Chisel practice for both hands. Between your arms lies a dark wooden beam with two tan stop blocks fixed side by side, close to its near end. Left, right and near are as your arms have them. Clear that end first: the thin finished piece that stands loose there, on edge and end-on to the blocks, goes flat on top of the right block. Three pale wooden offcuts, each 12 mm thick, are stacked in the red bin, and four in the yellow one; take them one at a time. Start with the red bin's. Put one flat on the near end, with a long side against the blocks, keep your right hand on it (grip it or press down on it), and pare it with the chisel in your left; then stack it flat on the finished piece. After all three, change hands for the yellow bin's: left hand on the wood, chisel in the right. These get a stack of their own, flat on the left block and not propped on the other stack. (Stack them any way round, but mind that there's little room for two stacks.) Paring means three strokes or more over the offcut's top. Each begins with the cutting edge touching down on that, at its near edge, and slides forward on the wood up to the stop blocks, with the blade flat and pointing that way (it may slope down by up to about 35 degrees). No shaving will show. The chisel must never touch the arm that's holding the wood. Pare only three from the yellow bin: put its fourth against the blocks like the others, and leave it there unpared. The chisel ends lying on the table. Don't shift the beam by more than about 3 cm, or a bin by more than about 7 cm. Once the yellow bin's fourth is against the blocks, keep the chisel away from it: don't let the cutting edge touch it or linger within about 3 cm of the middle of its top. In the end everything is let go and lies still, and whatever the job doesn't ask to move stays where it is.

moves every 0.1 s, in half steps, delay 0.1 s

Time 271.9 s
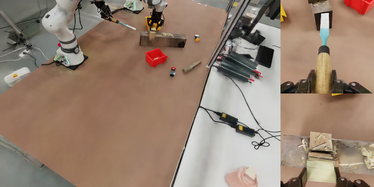C553 R540677555494599510599505514049e446573488 L453669570557581487480499402033e481571667

hold
hold
hold
R497496501500500500518
R497494501500500500518
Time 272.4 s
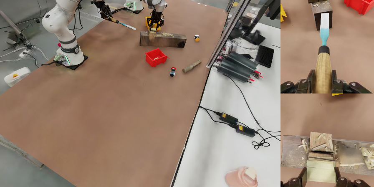C553 R540677555494599510599504515052e446573489 L453669570557581488480499402033e481571667

R498490499500500500518
R498488499500500500512
R498466495
R499446490502498501500
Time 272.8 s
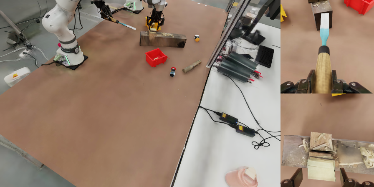C553 R540675555495599509599504514067e445572488 L453669570557581488480499402033e481571667

R504468463502488501500
R507508442500480500500
R511538431500480500500
R510522457501488498500
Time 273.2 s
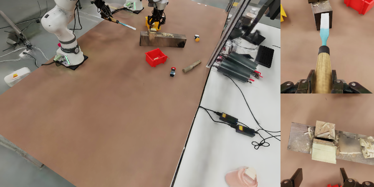C553 R542674543494599509596504526067e443571485 L453669570557581488480499402033e481571667

R507514463501486498500
R507520454501482498500
R510532432501480498500
R510522453501486498500
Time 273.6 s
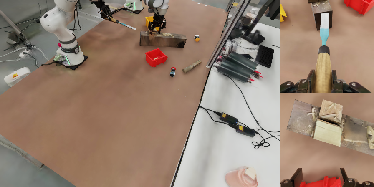C553 R543677534494599508593503537067e444572481 L453669570557581488480499402033e481571667

R508520461500486500500
R509522455500482500500
R512532432501480498500
R511524451501488498500
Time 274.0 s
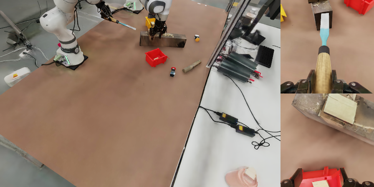C553 R545683522494600508587502549067e444573476 L453669570557581488480499402033e481571667

R507520463501488498500
R507518463500484500500
R510524448501484498500
R511522456501488498500
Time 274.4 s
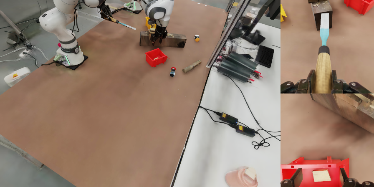C553 R546687514494600507582501557067e445575473 L453669570557581488480499402033e481571667

R505512478501492498500
R502508483500492500500
R503508481500492500500
R504510480
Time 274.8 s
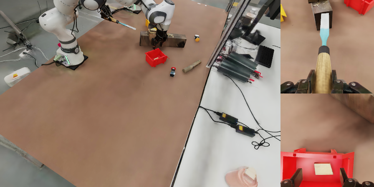C553 R547689509494600507579501562067e446576470 L453670570557581488480499402033e481571667

R505508487500496500500
R504506489
R504506489501496498500
R503506486501494498500
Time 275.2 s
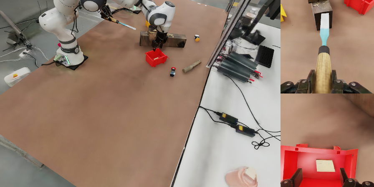C553 R548690507494600506577501563067e446577469 L453670570557581488480499402033e481571667

R502506488
R502504496
hold
hold
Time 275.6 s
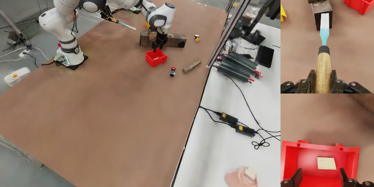C553 R548691505494600506576500565067e446577468 L453670570557581488480499402033e481571667

hold
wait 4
R503512499
R504524497500496500500
R511550497500494500500
